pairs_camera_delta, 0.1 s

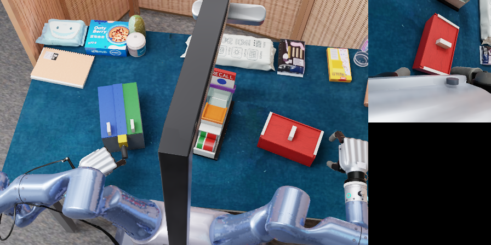R 441 88 1370, -42 -3 91, 12 -99 2, 58, tips -23 68 136, -29 143 136, -29 83 76, -47 87 73, -63 88 64. L -232 150 1478, 32 34 89, 84 -53 -10, 56, tips 33 71 137, 38 146 134, 36 85 76, 53 87 71, 71 91 66. Camera 1463, 0 -48 -87

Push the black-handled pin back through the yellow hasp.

R: position x=+0 y=+0 z=+0 rotation rx=+0.0 ry=-0.1 rz=+0.0 grip=+6 thumb thumb_x=+0 thumb_y=+0 thumb_z=+0 index index_x=+0 index_y=-1 index_z=+0 middle middle_x=+0 middle_y=+0 middle_z=+0 ring ring_x=+0 ring_y=+0 ring_z=+0 little little_x=+0 little_y=+0 little_z=+0 | L: position x=+3 y=+1 z=+6 rotation rx=+0.5 ry=+0.2 rz=+0.9 grip=+7 index index_x=+0 index_y=+0 index_z=+0
